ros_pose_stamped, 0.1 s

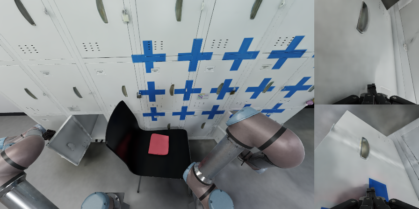R 483 -670 51, 52 -39 -76, 59 81 -2, 0. L 493 817 62, 54 -67 -52, 75 66 -8, 0. Camera -51 -15 982, 68 1 -73, -1 -100 -2
right_pose: {position: {x: 0.4828, y: -0.6696, z: 0.0514}, orientation: {x: 0.286, y: 0.894, z: -0.113, w: 0.325}}
right_gripper: {position: 0.0000}
left_pose: {position: {x: 0.4932, y: 0.8167, z: 0.0622}, orientation: {x: 0.339, y: 0.802, z: -0.232, w: 0.433}}
left_gripper: {position: 0.0000}

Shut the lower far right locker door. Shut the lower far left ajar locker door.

right_pose: {position: {x: 0.4869, y: -0.6882, z: 0.0523}, orientation: {x: 0.279, y: 0.893, z: -0.113, w: 0.334}}
right_gripper: {position: 0.0003}
left_pose: {position: {x: 0.4863, y: 0.7937, z: 0.0652}, orientation: {x: 0.319, y: 0.812, z: -0.211, w: 0.441}}
